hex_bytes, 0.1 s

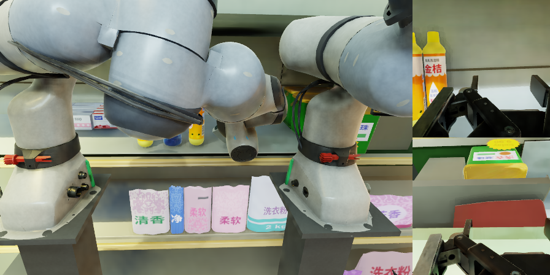R 482 -42 699, -1 86 50, -100 1 -4, 88. L 112 225 948, 3 -23 97, 100 2 -2, 68. Camera 369, 1 38 92, 100 -2 0

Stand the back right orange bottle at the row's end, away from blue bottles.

8008008008008008000007E68108977E58027FC3AD
